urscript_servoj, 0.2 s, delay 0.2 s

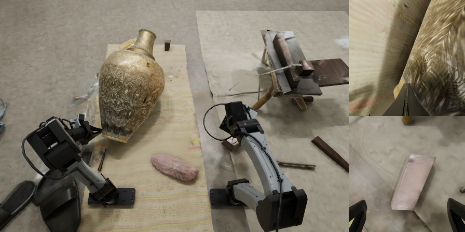R joints 11 64 54 -57 25 39, 256 -290 169, 44 -34 -83, -56 -83 4, 98. L joints 43 106 60 -52 51 12, 294 360 67, 47 -63 -62, 34 -51 79, 0. Camera -139 -10 950, 51 1 -86, 1 -100 0
servoj([0.1870, 1.1128, 0.9475, -0.9884, 0.4324, 0.6784]) # right
rq_move(0) # right
servoj([0.7468, 1.8416, 1.0403, -0.9087, 0.8987, 0.2084]) # left
rq_move(255) # left

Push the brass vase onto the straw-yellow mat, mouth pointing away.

servoj([0.2840, 1.2051, 0.8413, -0.8992, 0.6341, 1.0454]) # right
servoj([0.7144, 1.7452, 0.9376, -0.9036, 0.9316, 0.1720]) # left
